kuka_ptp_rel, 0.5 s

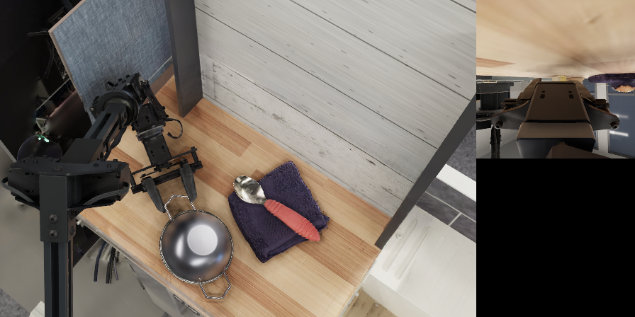R joints 33 53 -15 -27 110 -22, 289 109 23, -45 -79 -42, 86 -51 2, 36. Camera 99 -137 762, 35 26 -90, 60 -80 0

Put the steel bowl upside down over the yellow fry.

PTP_REL {A1 -0.10, A2 0.26, A3 -0.26, A4 0.25, A5 0.16, A6 0.91}
GRIP(51.7)
